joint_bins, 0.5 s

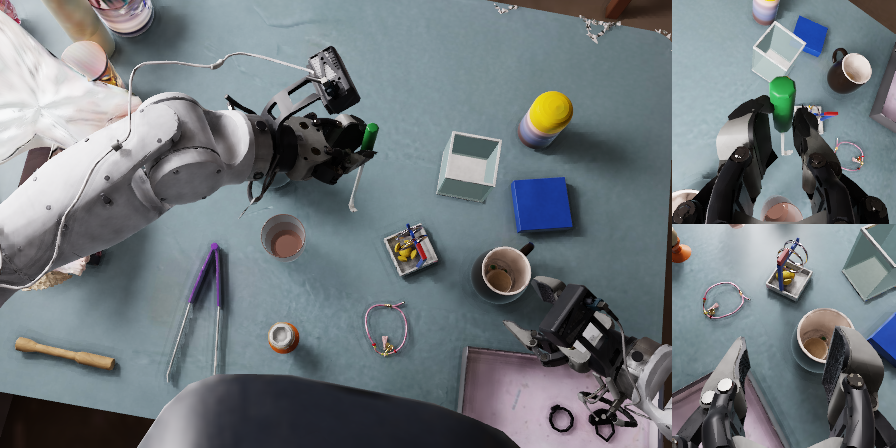R joints -19 -1 -15 -112 -41 -25 -11, 332 -233 151, 40 77 -50, 88 -47 -1, 61. L joints 33 -50 -30 -96 17 -10 -38, 480 11 240, 33 -77 -54, -82 -52 23, 14. Camera 189 -6 1039, 23 4 -97, 17 -99 0

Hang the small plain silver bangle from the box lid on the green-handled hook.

128 128 128 128 128 128 128 132 124 154 113 125 83 132 76 0
